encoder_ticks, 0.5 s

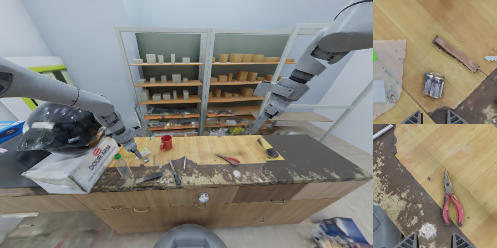R joints 94 -72 -126 -115 55 -77 57, 472 -300 334, 17 20 -97, 76 -64 0, 32. L joints -77 48 159 -95 -93 38 -18, 524 330 79, 14 -12 -98, -67 -74 0, 21. Base. Camera 49 27 636, 84 -1 -54, -1 -100 0
3116,1230,609,744,2676,1171,2696,32,1177,2591,3854,965,991,2476,1841,21,0,0,2048

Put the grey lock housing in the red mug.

3116,1230,609,744,2676,1171,2696,33,1220,2574,3831,996,967,2468,1853,47,0,0,2048
